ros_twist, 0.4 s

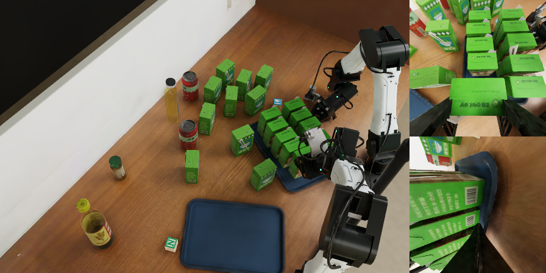R 251 -304 20, 34 81 -48, -17 -44 -88, 0. L 185 -89 121, 57 -33 -75, -51 -86 -1, 53. Camera 78 580 1101, 33 -47 -82, -82 -58 0

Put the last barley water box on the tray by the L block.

right_twist: {linear: {x: 0.000, y: 0.000, z: 0.000}, angular: {x: 0.00, y: 0.00, z: 0.00}}
right_gripper: {position: 0.000}
left_twist: {linear: {x: 0.009, y: -0.011, z: -0.061}, angular: {x: -0.01, y: 0.02, z: -0.01}}
left_gripper: {position: 0.031}
